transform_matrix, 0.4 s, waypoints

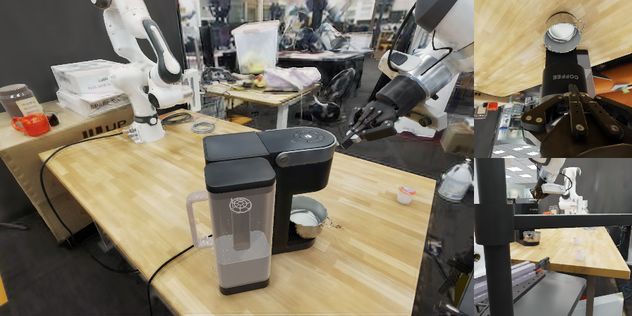R 481 96 284, 35 62 -70, -87 49 0, 0. Camera 259 589 527, 69 -53 -50, -62 -78 -3
matrix: -0.340 -0.873 0.351 0.481 -0.612 0.488 0.622 0.096 -0.714 -0.004 -0.700 0.284; gripper: 0.000

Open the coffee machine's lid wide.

matrix: -0.344 -0.879 0.332 0.495 -0.620 0.478 0.623 0.109 -0.706 0.008 -0.708 0.282
